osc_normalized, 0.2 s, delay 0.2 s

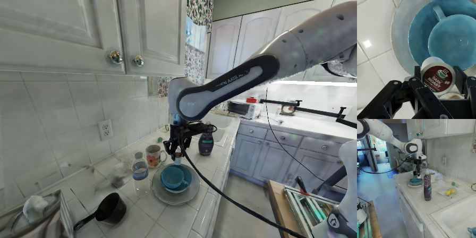R 616 43 125, -3 2 -100, 52 85 0, 49. Camera 433 445 471, 40 -85 -34, -90 -43 3

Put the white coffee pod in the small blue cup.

[0.003, 0.067, 0.001, 0.001, 0.000, -0.005, 0.79]
